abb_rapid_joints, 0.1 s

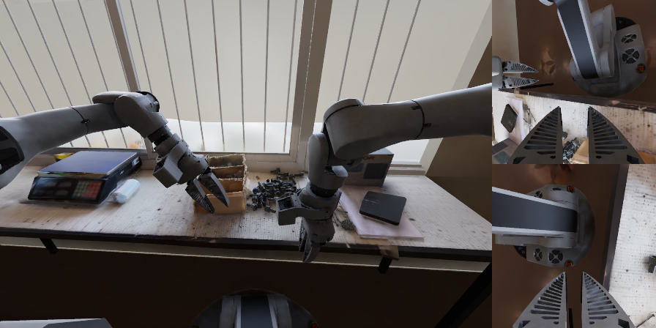R joints 14 -51 -105 -136 52 -78 29, 137 -142 74, 9 0 -100, 100 3 9, 27. L joints 5 52 78 -76 -1 -75 -66, 230 104 180, -8 -52 -85, 12 84 -53, 47. Base. Camera -238 26 565, 88 -1 -47, -2 -100 -2
T_ROB_R: MoveAbsJ [13.9,-50.8,-104.7,-136.4,52.3,-78.4,29.3], vmax, fine, tool0;
T_ROB_R: g_MoveTo 26.6;
T_ROB_L: MoveAbsJ [4.7,52.2,78.2,-76.0,-0.6,-74.8,-65.9], vmax, fine, tool0;
T_ROB_L: g_MoveTo 46.9;
Set_base [0.0,0.0,0.0];

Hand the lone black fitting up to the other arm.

T_ROB_R: g_MoveTo 26.5;
Set_base [9.8,0.0,0.0];
